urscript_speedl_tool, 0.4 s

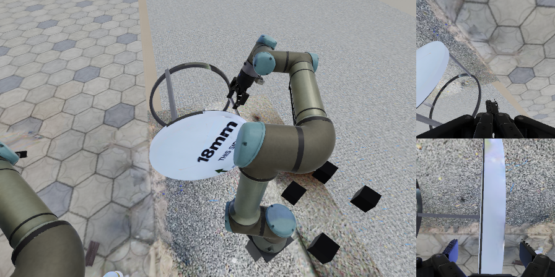R 113 673 773, -38 92 -11, 24 -2 -97, 81. L -658 605 423, 21 70 68, -96 0 29, 1. Camera 1321, 0 77 63, 100 0 0

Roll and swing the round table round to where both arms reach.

speedl(in_tool([0.059, -0.001, 0.002, 0.00, -0.09, -0.01]), a=5) # right
rq_move(20) # right
speedl(in_tool([0.000, 0.000, 0.000, 0.00, 0.00, 0.00]), a=5) # left
rq_move(254) # left
